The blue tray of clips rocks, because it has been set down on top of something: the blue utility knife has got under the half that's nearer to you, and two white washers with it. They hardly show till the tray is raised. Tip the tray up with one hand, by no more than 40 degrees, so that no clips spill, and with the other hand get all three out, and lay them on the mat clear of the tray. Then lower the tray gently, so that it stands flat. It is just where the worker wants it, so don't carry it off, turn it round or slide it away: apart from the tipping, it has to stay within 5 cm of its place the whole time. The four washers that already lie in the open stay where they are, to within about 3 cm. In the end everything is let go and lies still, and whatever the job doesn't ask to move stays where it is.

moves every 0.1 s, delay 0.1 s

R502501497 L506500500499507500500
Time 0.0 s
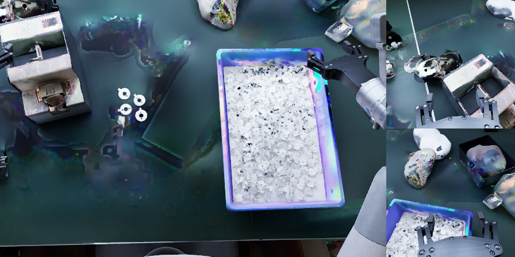C577 R577678330476558578596500529071e573670207 L415676329519557580597501476071e427671211

R505502494500498500500 L512500500499514500500
R509503489501496501500 L518499502498525501500
R513506485501496501500 L526499502497533501500
R517509479500495501500 L525498502497536501500e440468526
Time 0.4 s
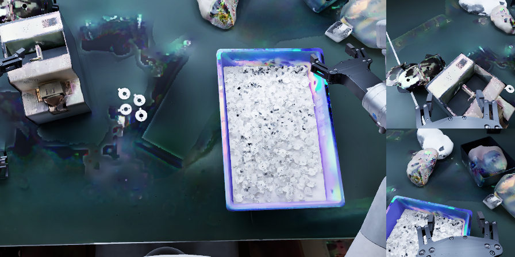C577 R580678326472556578594501533071e575669204 L424676329545559567583500444071e415666216

R519510475501493501500 L528499501497537501500e445462534
R523512473501493500500 L530503496497537503500
R523514471500492501500 L539502492497537501500
R521514470501492501500 L546506482496534502500e466450536
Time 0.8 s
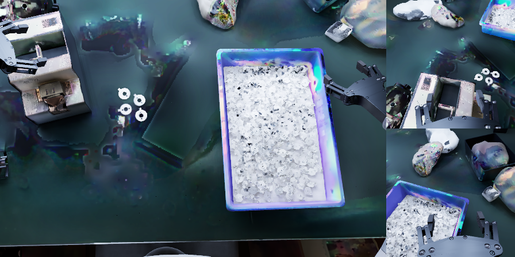C577 R587681316461553575589502545071e580666196 L440676327574559530540496409071e396651228

R521515470501492501500e523482473 L551509475497530503500e481460534
R519516470500492501500e526479473 L556511468498522502500
R522519468499492499500 L556512465499515502500
R518517468500492501500 L558512460499509500500
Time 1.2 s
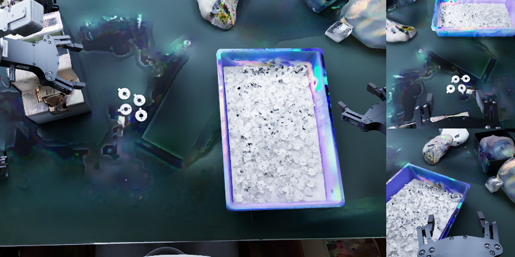C577 R594686305451551571583501556071e588660188 L462680315578562503509494401071e390641236

R516517469501492502500e519480483 L557513457499505500500e498504489
R514518469501492501500e522478483 L556514454e497504487
R514522466500491500500 L553515453
R512520468500491501500 L555514452
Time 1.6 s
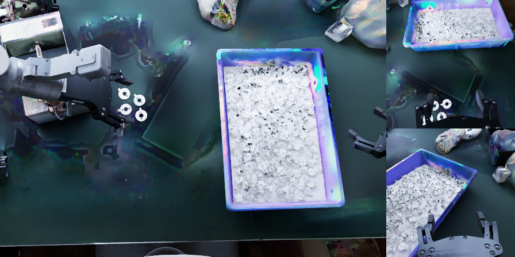C577 R599692292441547565575501567071e594653182 L485685299578563501506494400071e392645233

R512519470501492502500e517483495 L556513453
R510518471502492502500e523477494 L556513453
R509523467500491500500 L556512452
R506521470499491500500 L557512452
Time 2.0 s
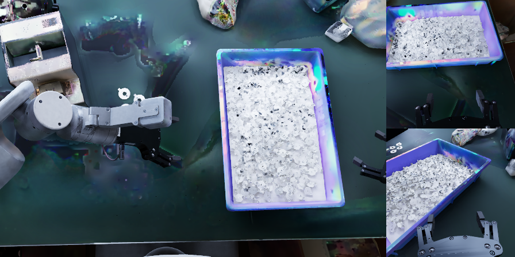C577 R603699281432543559565500576071e601646181 L508691282578563501506494400071e399654229

R505519473499492501500e527472503 L557511453
R504518475500493501500e525474506 L557511453
R504518477499494500500 L556511453e539527483
R503514482499495500500 L550509457e537523482
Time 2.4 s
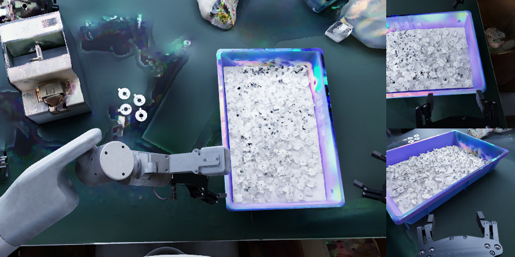C577 R604705271425541552557500582071e609638183 L530696265577563501505495400071e411663225

R502510486500496500500e514485509 L545508461
R502508489 L531507473
R502506492499498500500 L520504481
R501502496e506493505 L509502492
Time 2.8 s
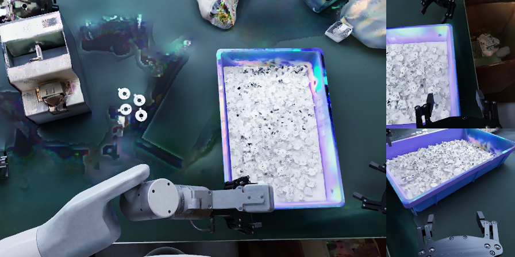C577 R604708267423540550554500584071e613634186 L544698254578562500505494400071e421669221

Re505494503 L503501497
R501501499
hold
hold
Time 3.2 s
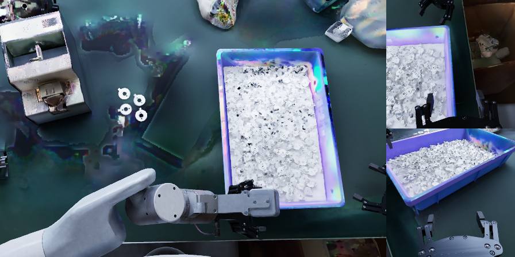C577 R604708267423540549554500584071e614633187 L545699253578562499504493400071e423669221

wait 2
L502509501500500500460
L504517503500500500460
Re509488505 L503516502500500500460
Re511484507 L502510500500500500460
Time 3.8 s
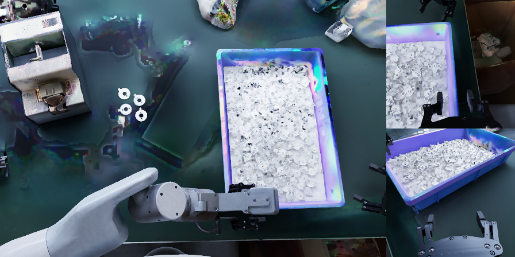C577 R604708268423539551555499584071e615632187 L546703254578562500504494400029e423669221

R500503496 L501504499500500500472
L501501499500500500488
L501499500499500500491
L500497500499500500491
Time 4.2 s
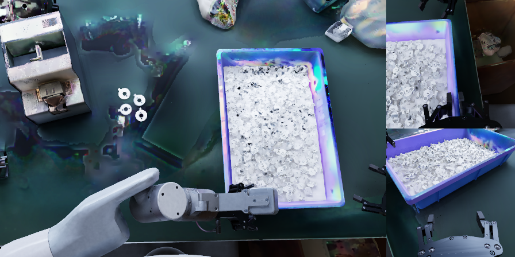C577 R604709267423541549554500584071e617629189 L546704254578562499504493400010e424669221

Re509486508 L500492502497500499491
Re510484509 L500488503496500499491
R501502496 L501481504495500499490
L502477506494500499490
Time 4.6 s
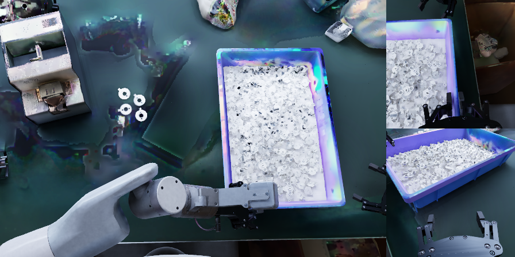C577 R604709267423541549553500585071e619626191 L545701255578563496505487401011e425669222

L502474507493500499490
Re509486510 L502472508493500498490
Re510484512 L502469510492501498490
R500501498 L502467512491501498490
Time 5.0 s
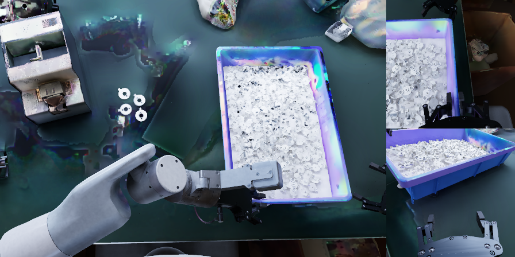C577 R604709267423540549553500585071e620625192 L545692258578561488505476403011e428669227

L502466514491500498490
L502466515491500498490
L502466517490500499490
Re505490508 L501466518490500499490
